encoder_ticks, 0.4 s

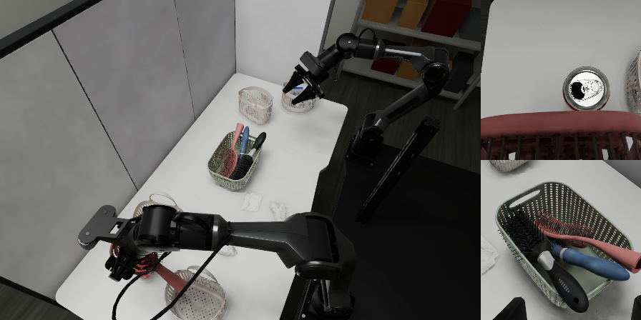R joints 3 65 -55 50 50 -75, 287 -184 291, 58 60 -56, 76 -64 10, 50. L joints 24 103 -105 -11 65 23, 447 449 296, 54 6 -84, 4 -100 -5, 71. Camera 137 558 897, 25 -56 -79, -91 -41 0
2079,2786,1418,2618,2611,1195,50,2325,3223,850,1924,2783,2304,71

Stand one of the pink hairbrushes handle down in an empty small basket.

2079,2786,1418,2618,2611,1195,50,2335,3200,937,1937,2783,2322,31
